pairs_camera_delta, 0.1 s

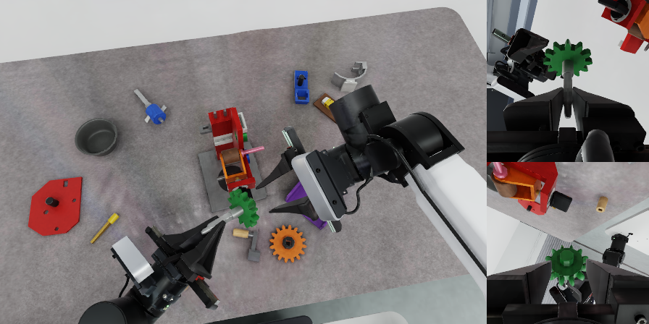R 41 55 502, -80 40 45, 44 90 -1, 40. L -41 95 476, 67 -73 18, -66 -46 59, 10. Camera 748, 0 -39 -92

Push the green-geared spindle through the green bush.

R: position x=-7 y=+2 z=+3 rotation rx=+0.2 ry=-0.2 rz=+0.3 grip=+1 | L: position x=+0 y=+0 z=+0 rotation rx=+0.0 ry=+0.0 rz=+0.0 grip=-10
